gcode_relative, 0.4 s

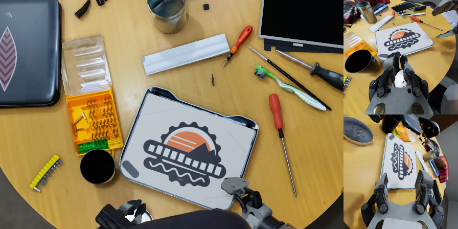R 220 -132 110, 72 56 -40, 67 -41 62, 76. L 238 44 99, 60 -73 -34, -78 -63 -4, 0. Camera 177 -14 1248, 21 -5 -98, -22 -97 0

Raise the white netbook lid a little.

T1 G91 G1 X-9.3 Y4.8 Z-8.6 A-0.9 B-1.0 C1.1 S75.7
T2 G91 G1 X1.0 Y-9.9 Z-9.3
